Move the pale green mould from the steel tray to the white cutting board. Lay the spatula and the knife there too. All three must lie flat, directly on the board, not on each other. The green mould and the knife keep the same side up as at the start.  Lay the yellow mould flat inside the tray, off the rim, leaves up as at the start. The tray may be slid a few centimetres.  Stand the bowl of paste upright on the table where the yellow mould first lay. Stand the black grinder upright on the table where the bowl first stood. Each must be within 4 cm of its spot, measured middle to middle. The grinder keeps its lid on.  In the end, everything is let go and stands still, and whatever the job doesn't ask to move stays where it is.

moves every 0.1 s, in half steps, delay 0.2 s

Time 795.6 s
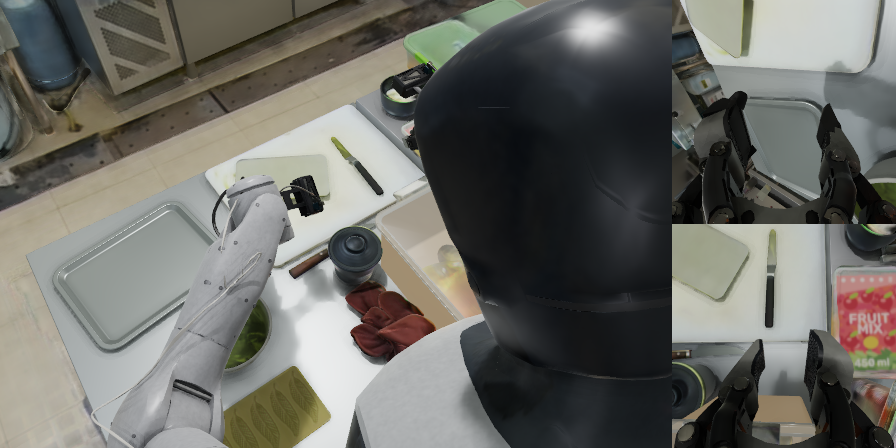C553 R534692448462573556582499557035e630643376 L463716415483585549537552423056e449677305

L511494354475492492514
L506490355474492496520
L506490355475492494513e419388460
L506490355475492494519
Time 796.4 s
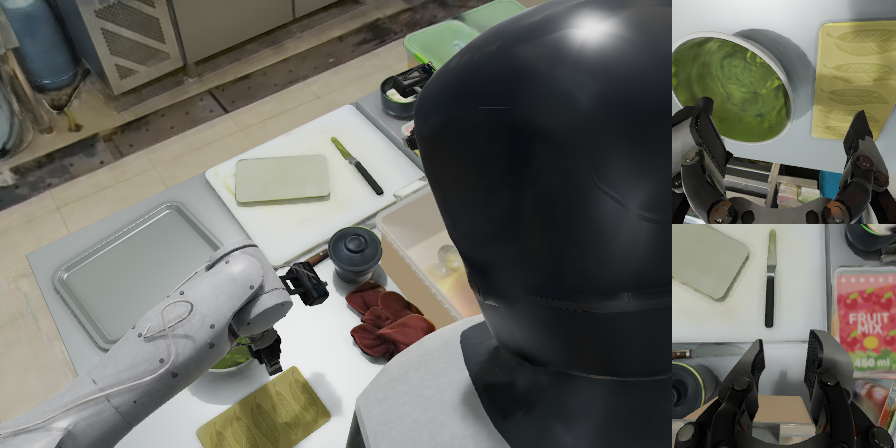C553 R534692448462573556582499557035e630643376 L470714351494599511556512418104e420652282

L507554419485494494507
L504588450490496498500e500506484
L503608472e504518499
L499586485
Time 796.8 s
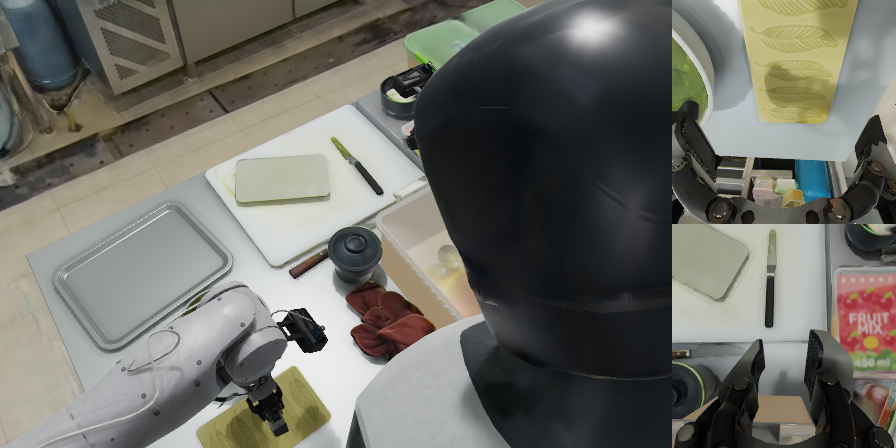C553 R534692448462573556582499557035e630643376 L471722333499600499560500420120e417648272

L503556486
L501526494
L501510494
hold
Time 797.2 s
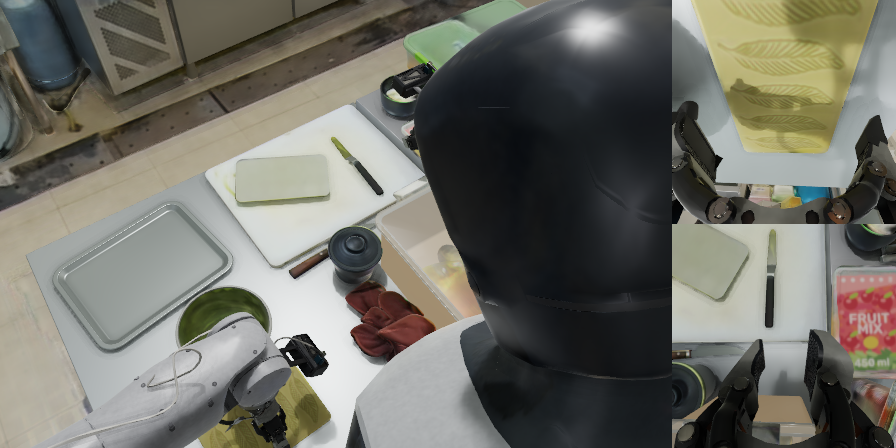C553 R534692448462573556582499557035e630643376 L471736330499600497560499420120e418651273

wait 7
L500506502
L499512504
L500514502
L500512500
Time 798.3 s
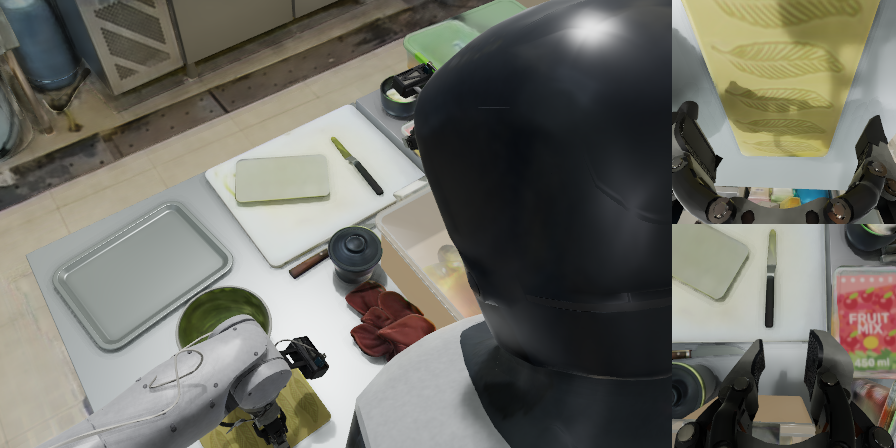C553 R534692448462573556582499557035e630643376 L471737330499600497560498420120e418652273

L500512502
L500512502e500492510
L500514500e497490512
L498512501
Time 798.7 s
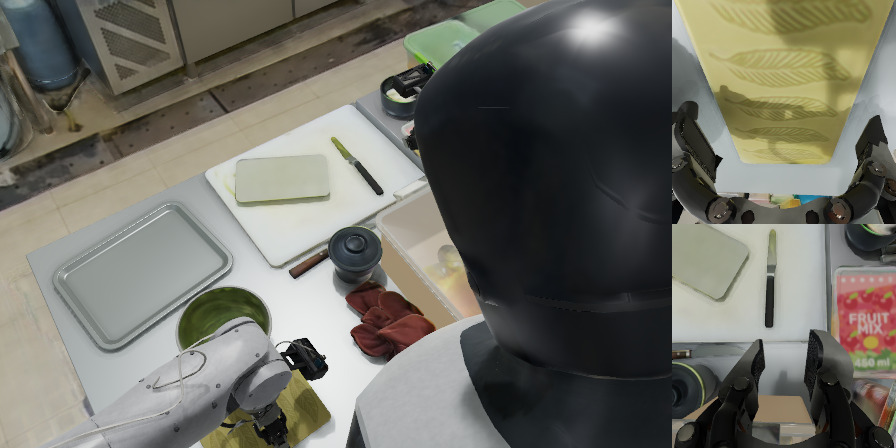C553 R534692448462573556582499557035e630643376 L471740331499600497560498420120e419653274

L499510504
L499508504
L500510502
L500510498
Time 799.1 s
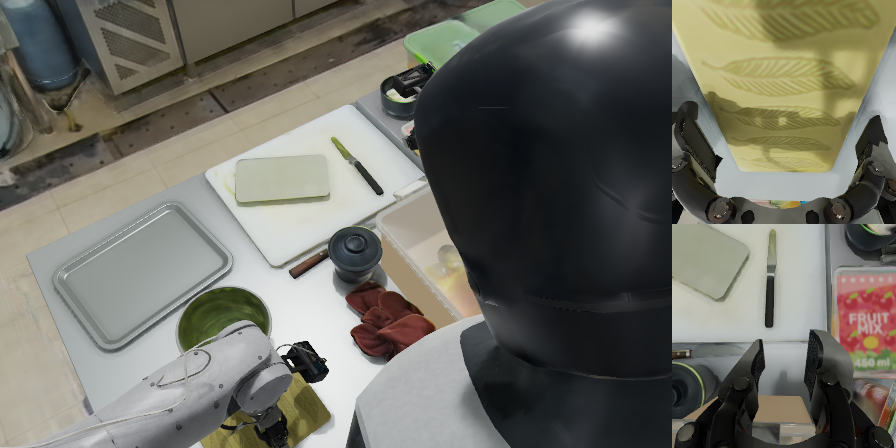C553 R534692448462573556582499557035e630643376 L471743331499600497560498420120e419652276

L500510498
L500508500
L500500500
hold
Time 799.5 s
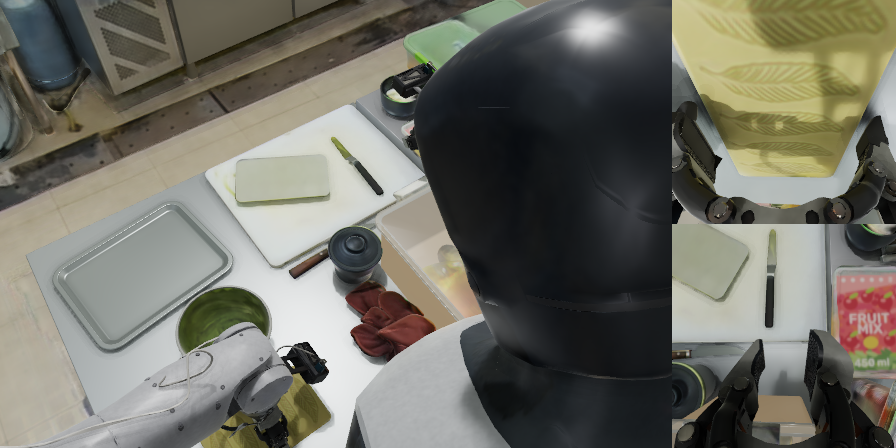C553 R534692448462573556582499557035e630643376 L471744331499600497560498420121e419653276

L500498500
L498496500
hold
L500496500500500500491
L500492500500500500491
L500492502500500500482
L497494503502500500482
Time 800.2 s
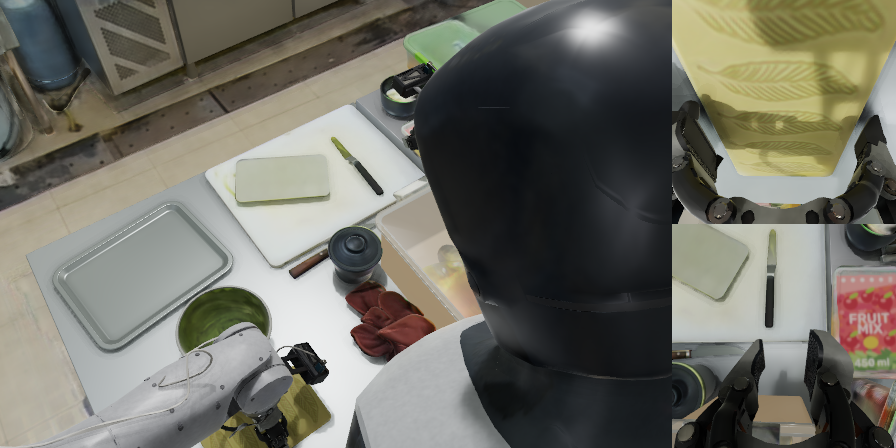C553 R534692448462573556582499557035e630643376 L472744331499600496560498420117e419652276

L500496502500500500482
L500496500500500500491
L500498500500500500491
L498498501500500500491
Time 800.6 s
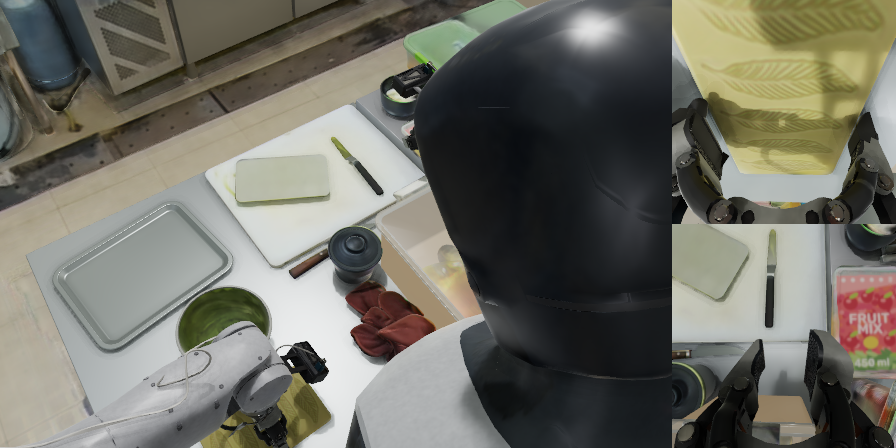C553 R534692448462573556582499557035e630643376 L471743331499600497560498420109e419652276

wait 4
L500478500
L500456500
L501414506
L498384508
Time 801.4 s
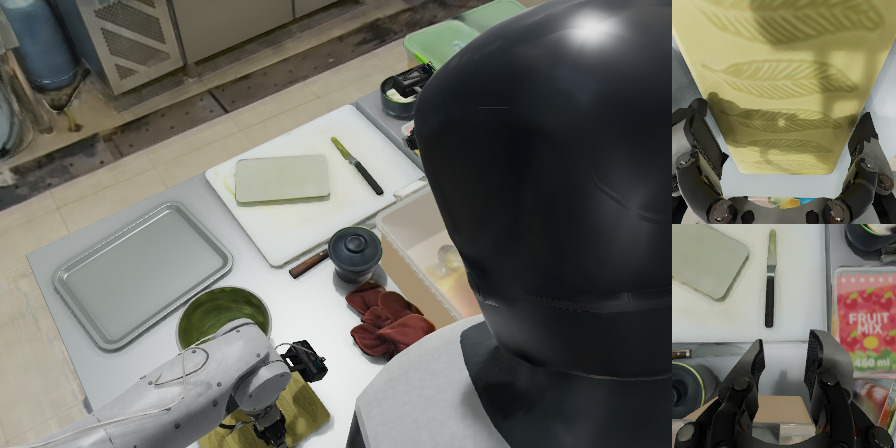C553 R534692448462573556582499557035e630643376 L471740330499600496560497420109e418651275

L474398539506500501490
L454424563507498504490
L427462587507494506490
L415486603507494504490e502478533
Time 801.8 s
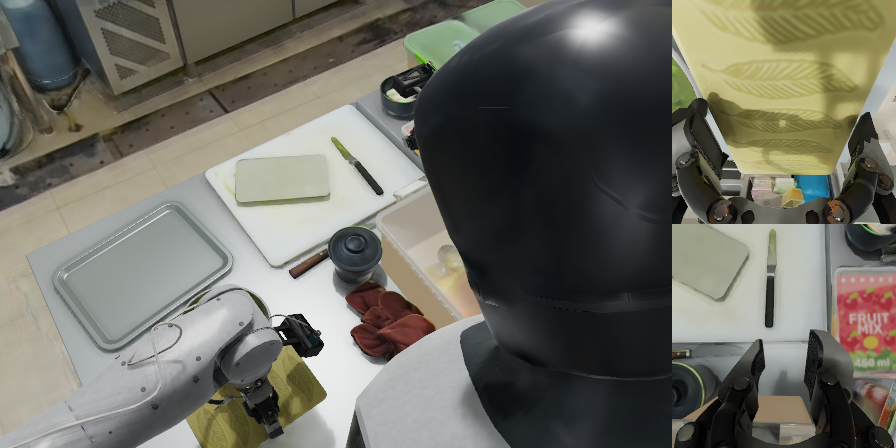C553 R534692448462573556582499557035e630643376 L468721334499600496560498420109e417644274

L410498608505490503490e504482544
L407498609505492505490
L410500608505492503490
L410500608505492503490
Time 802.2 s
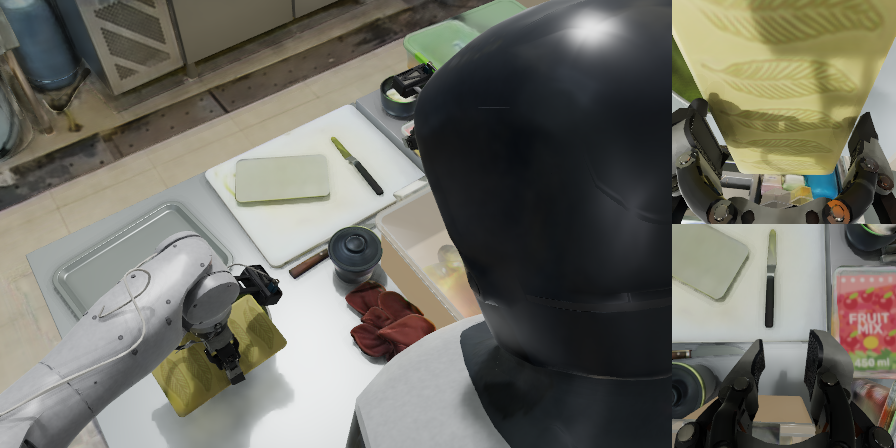C553 R534692448462573556582499557035e630643376 L451718355496600500563503423109e417640281

L408502607505492505490
L410504608505492505490
L413518604507492506490
L413532602509494506490
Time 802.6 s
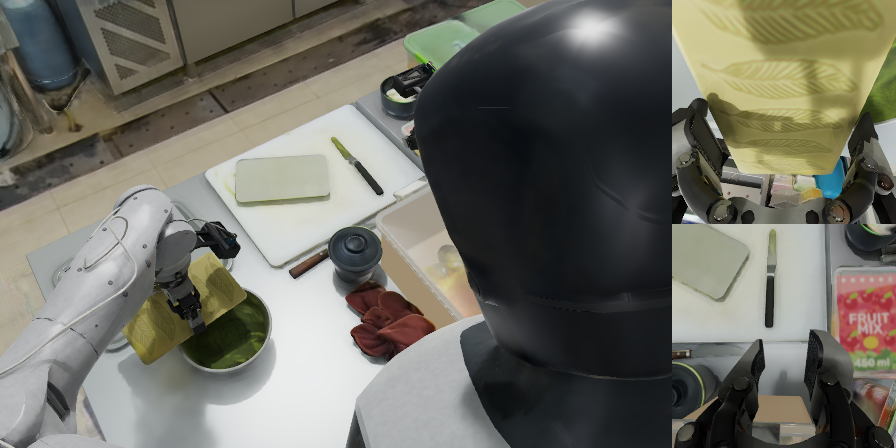C553 R534692448462573556582499557035e630643376 L432718376493600503566507425109e421641293

L421554588508496508490
L429572571508496508490
L452570544504498507490
L469558525
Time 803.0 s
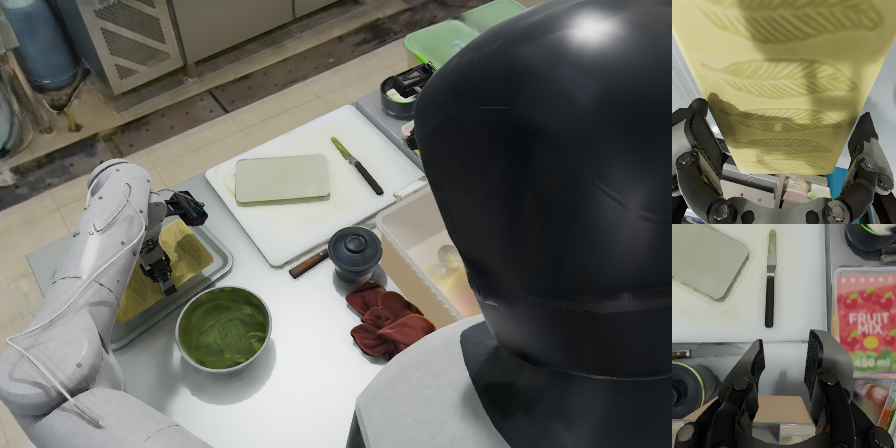C553 R534692448462573556582499557035e630643376 L415725397488599510568516428109e431645308

L484546515
L490538506
L496524499
L500512498
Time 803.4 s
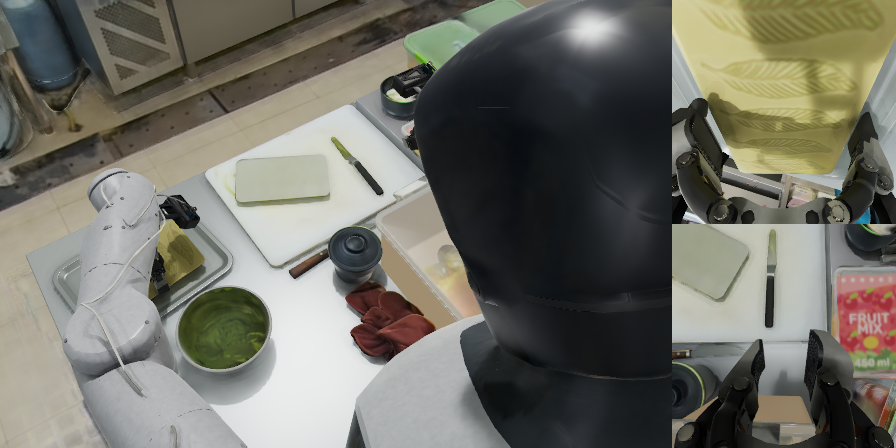C553 R534692448462573556582499557035e630643376 L409734403486598512568519429109e440649318

L500504498500500500514
L502504499500500500513e493498496
L501504496500500500510
hold
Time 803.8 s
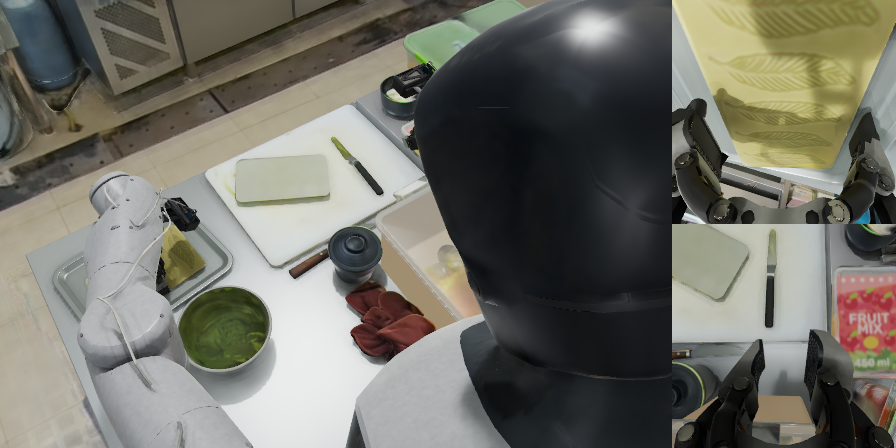C553 R534692448462573556582499557035e630643376 L409737403486598512568518429114e443650320

hold
hold
hold
hold
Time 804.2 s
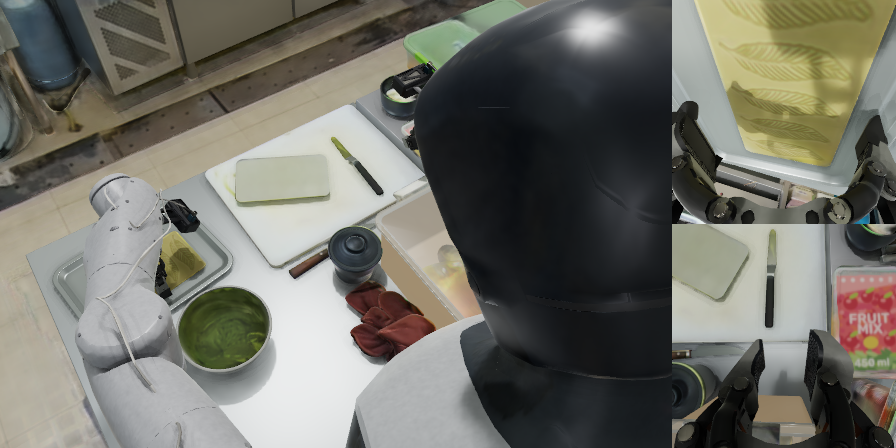C553 R534692448462573556582499557035e630643376 L409737402485598512568518429120e443650319

hold
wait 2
L505476497
L508454494
L528426470
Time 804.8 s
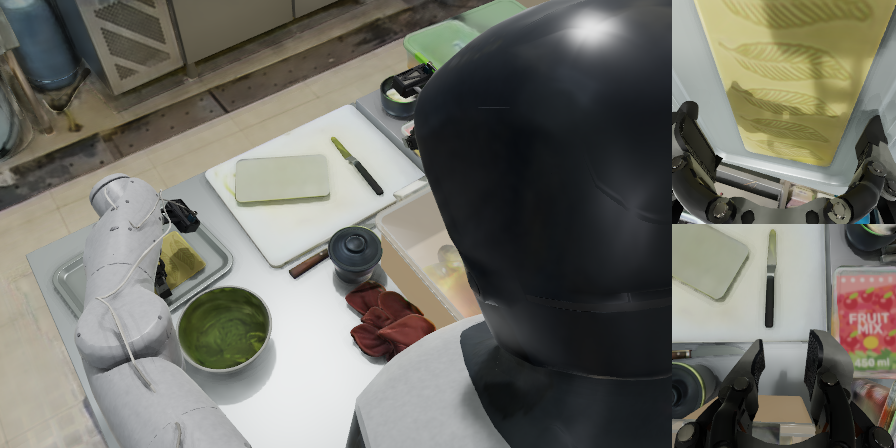C553 R534692448462573556582499557035e630643376 L409737402485598511568518429120e441649318

L549412442
L572422417
L581440404
L564472425496488481491
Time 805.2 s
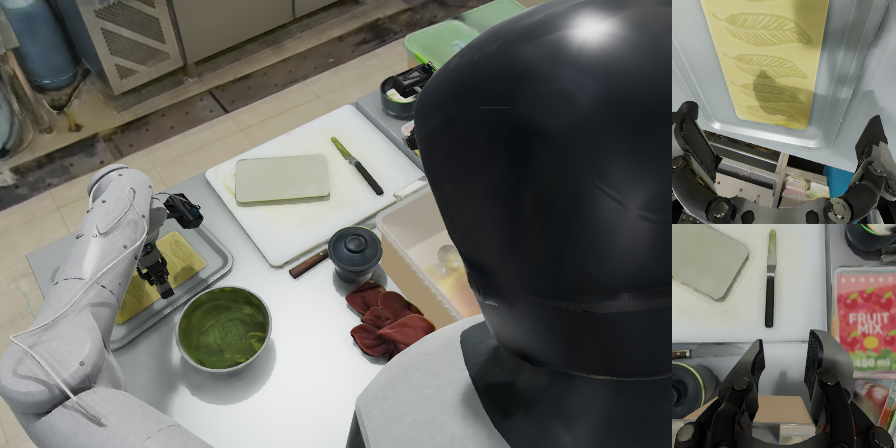C553 R534692448462573556582499557035e630643376 L415723393485598511569519430120e428644305

L540490454491472463491
L522498468490462456482
L520504470488460456482
L515508471489462460482
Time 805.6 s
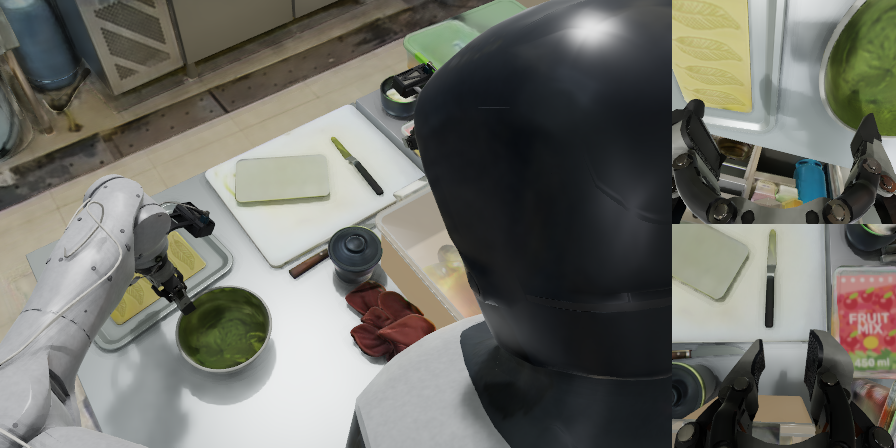C553 R534692448462573556582499557035e630643376 L427717380502600506579502439110e421641293

L517510473490466465482
L509508480494478476482e495494488
L505506487496486485482e497488495
L499502496498492493482
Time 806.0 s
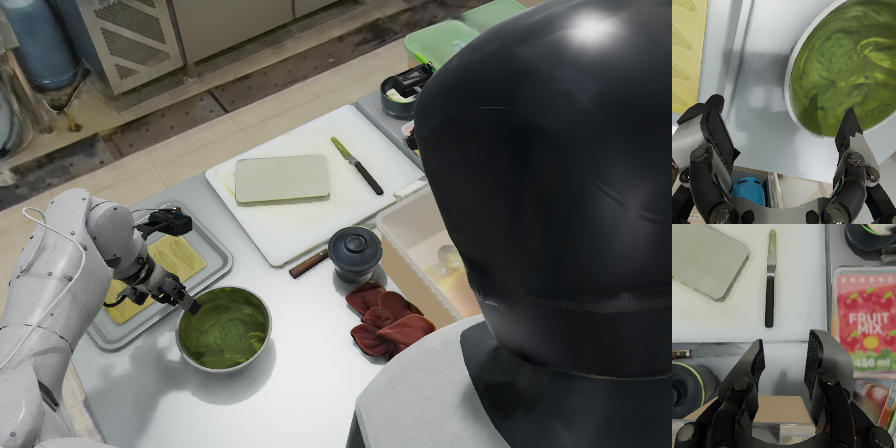C553 R534692448462573556582499557035e630643376 L431718374528596503589475461085e420642291

L496502499500498498482
L498500501500500500482
L500500500500500500482
L500500502500500500486
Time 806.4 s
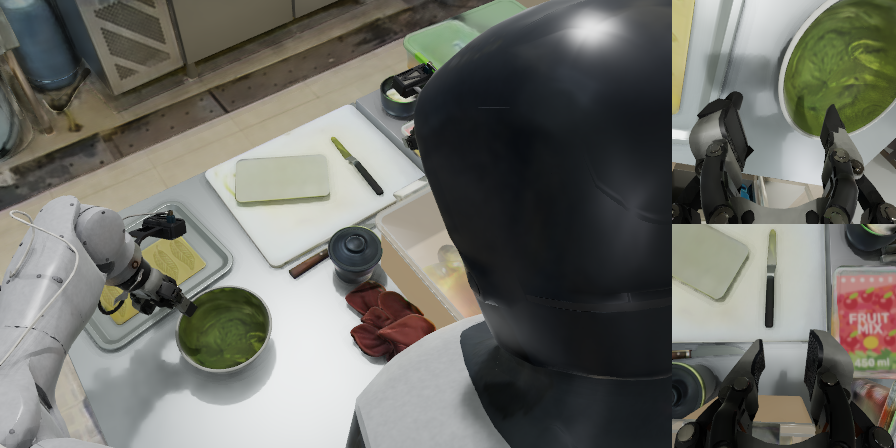C553 R534692448462573556582499557035e630643376 L431718373533594503589470466059e420641290

L501500502500500500493
hold
hold
hold
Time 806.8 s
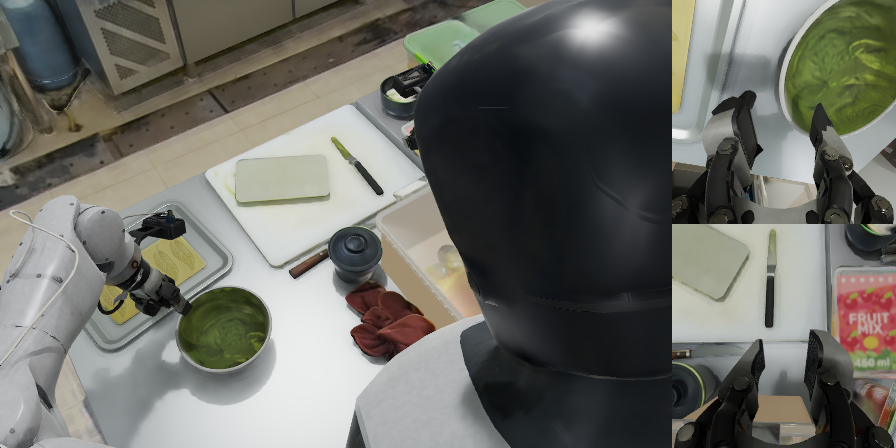C553 R534692448462573556582499557035e630643376 L431718373533594503589470466043e420641290

hold
L504516501
L507530504
L512548501
L515556499
L513546497
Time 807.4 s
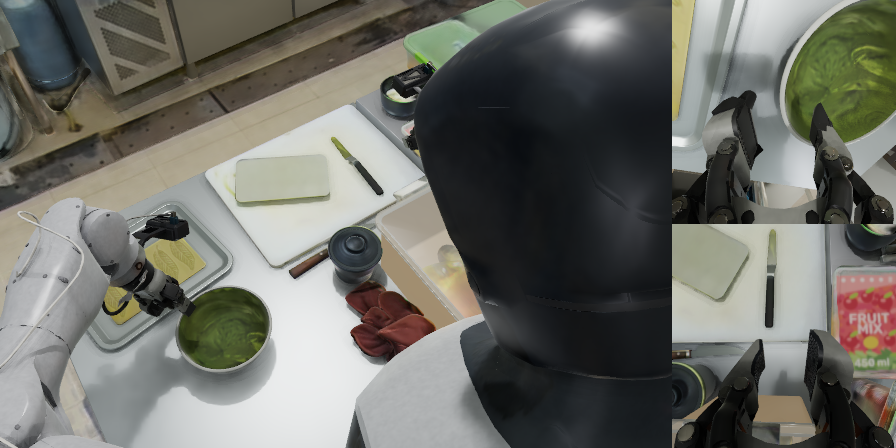C553 R534692448462573556582499557035e630643376 L432721374533594504589470466043e420642291

L509534496
L504518499500500500460
L500510498500500500460
L499504498500500502470
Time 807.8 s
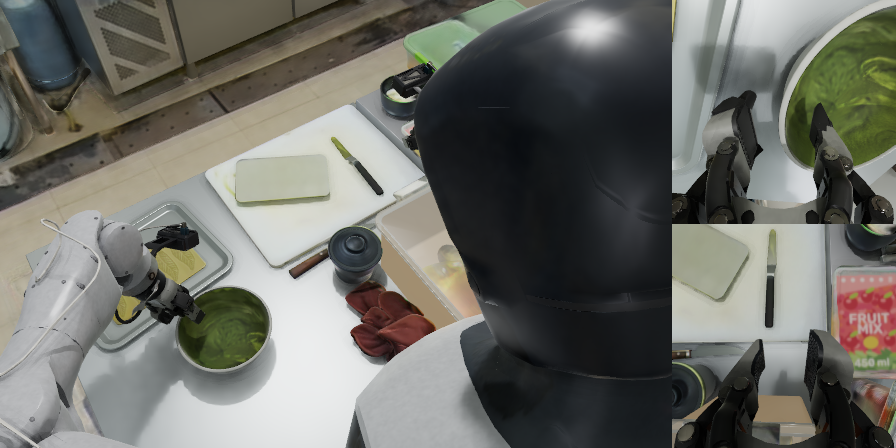C553 R534692448462573556582499557035e630643376 L434729375533594503589470466037e422645293

L499504498500500502490
hold
hold
hold
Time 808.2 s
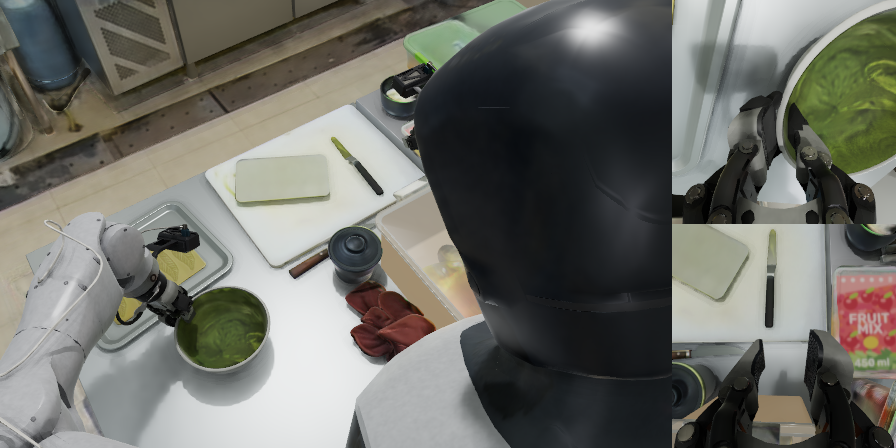C553 R534692448462573556582499557035e630643376 L434730375532595503589471466003e421645292

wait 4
L508482485
L515464471
L531464442
L545472418
L553488400
L557498394
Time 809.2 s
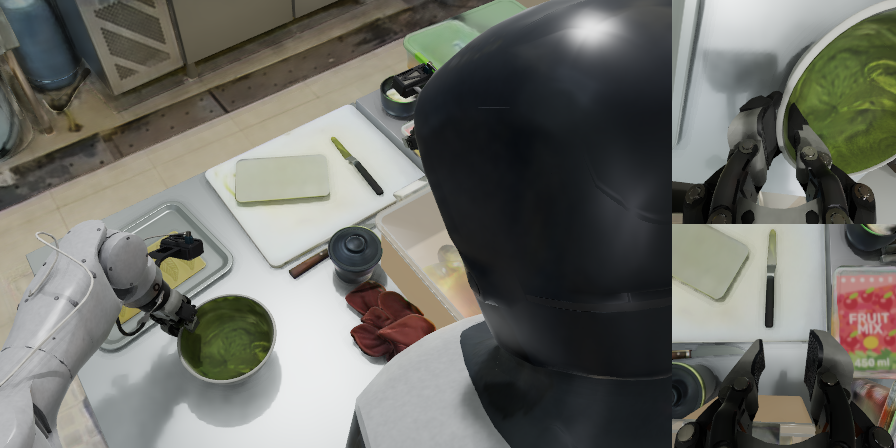C553 R534692448462573556582499557035e630643376 L437726368532595503590471466003e419643286

L550502403
L546506414
L531514442
L522520460
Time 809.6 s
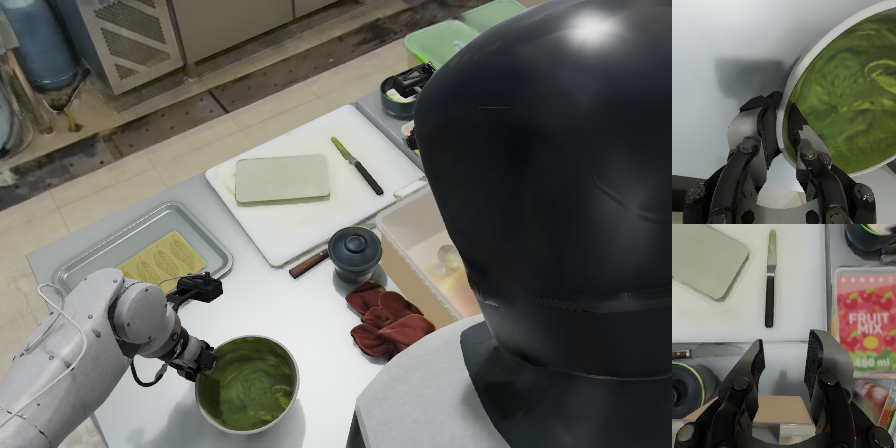C553 R534692448462573556582499557035e630643376 L449725346532595504589471466003e415639267

L512520476
L509522482
L504512491
L501504496
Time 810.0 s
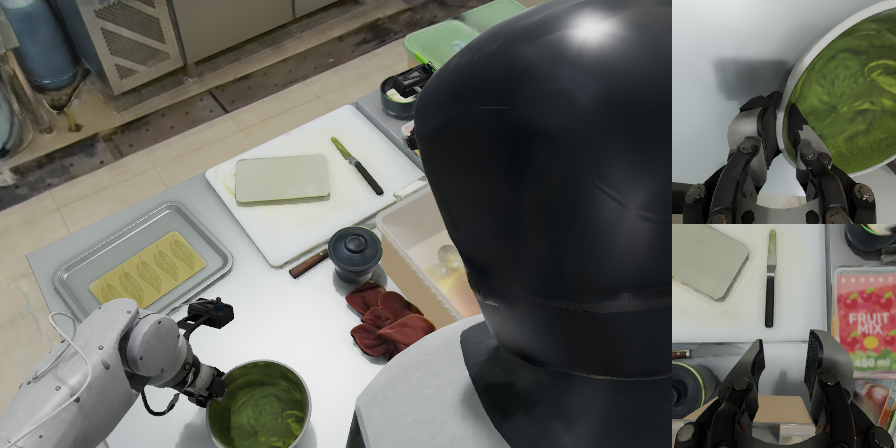C553 R534692448462573556582499557035e630643376 L453729338532595503589471465003e415638261

L500500500498500500534
L500500500498500500534
L500500502500500500525
L498500501500500500507
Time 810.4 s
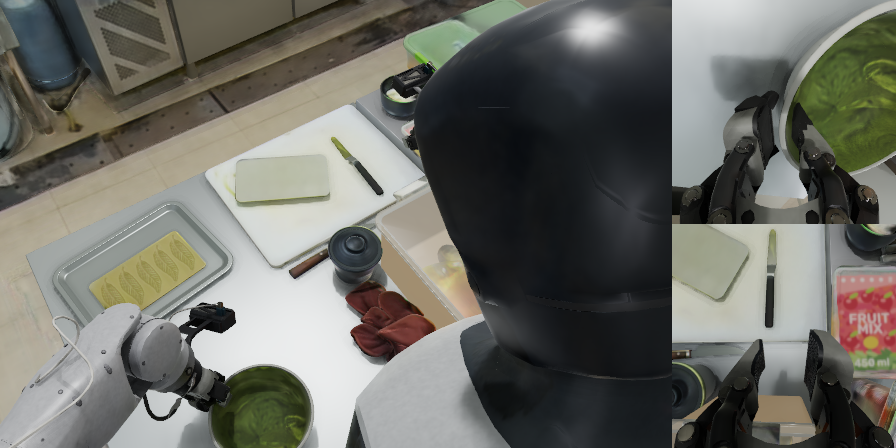C553 R534692448462573556582499557035e630643376 L454730337532595503589471466010e416638261

hold
hold
hold
hold
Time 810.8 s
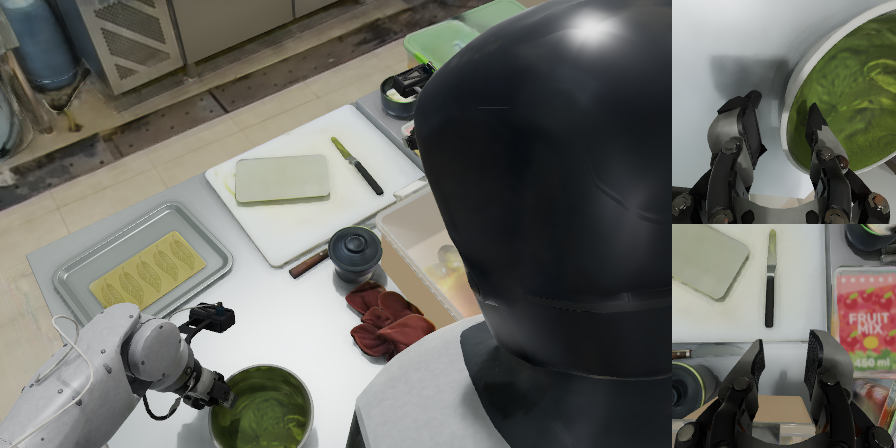C553 R534692448462573556582499557035e630643376 L453730338532595503589471466035e416638261

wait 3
L494476499
L486454497
L496448526
L510454550
L537472591
L553490620
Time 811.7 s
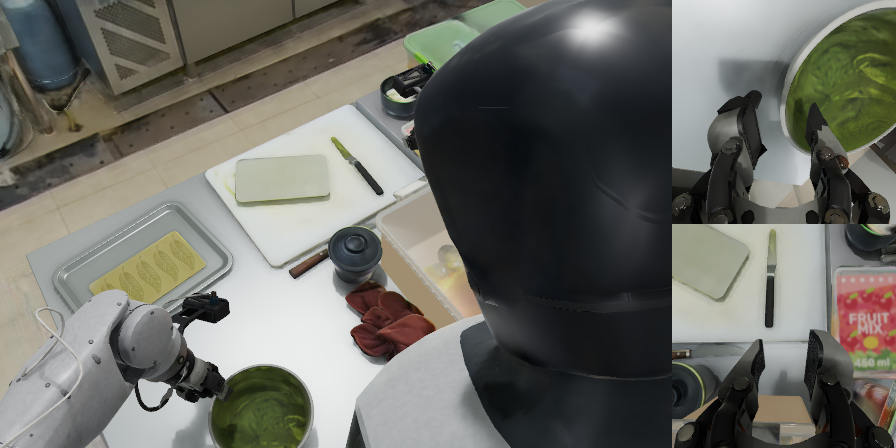C553 R534692448462573556582499557035e630643376 L453722340532595502589470466035e416637263

L567496630
L565498629
L567498632e550536625
L567500632e563532622
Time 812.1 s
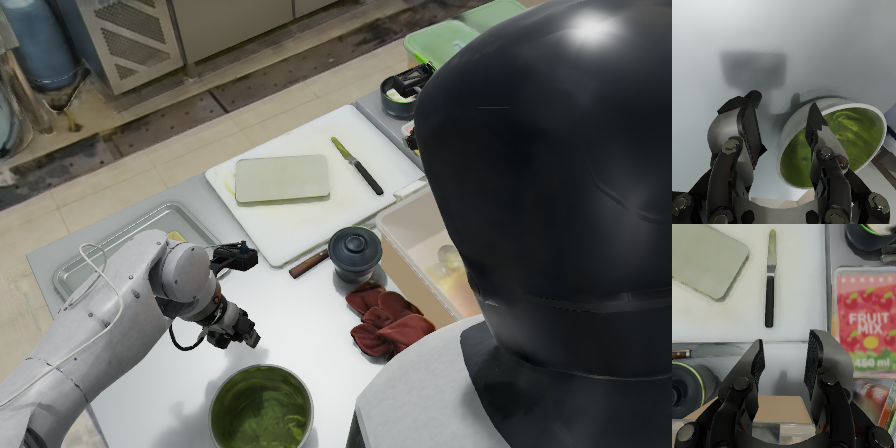C553 R534692448462573556582499557035e630643376 L462720359532595502589470466035e417641281

L560508618511510498500
L552514607520522501500
L539518592531534501496
L534522578538544503500
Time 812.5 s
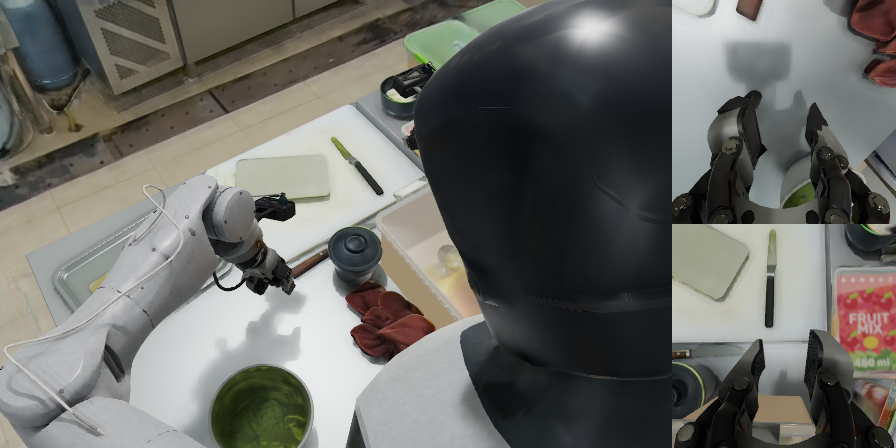C553 R534692448462573556582499557035e630643376 L476721388533594505587472459035e429648306

L527526566540546504494
L530530561538546503500
L525536549531538501495
L524542539522528501500
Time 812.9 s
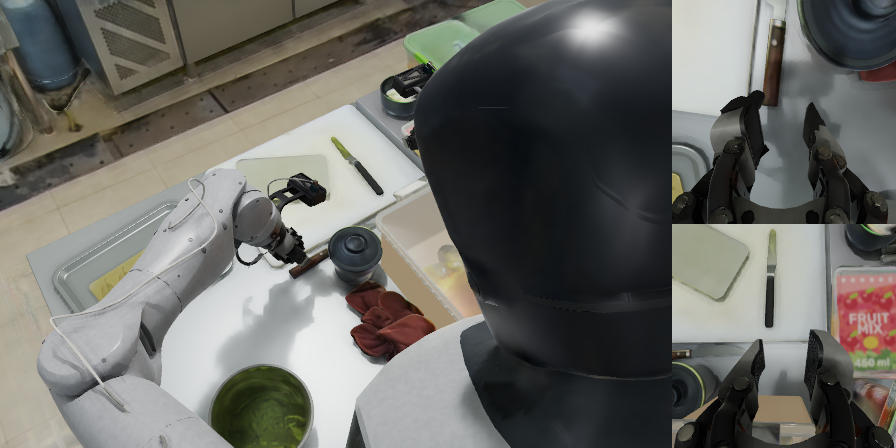C553 R534692448462573556582499557035e630643376 L484723405535591521568490427030e436650313

L519542525510514500500
L517538514
L509522506e516520504
L504510499e505516497
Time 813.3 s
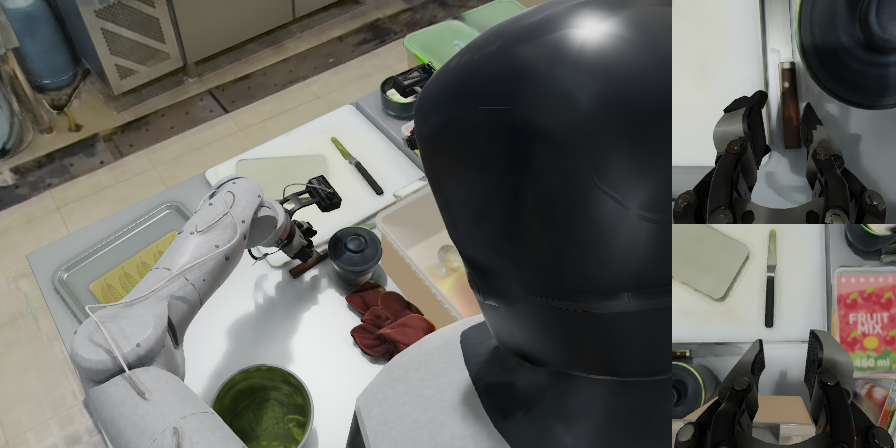C553 R534692448462573556582499557035e630643376 L489730412539588527555501416026e442653317

hold
hold
L500504498
L500504498
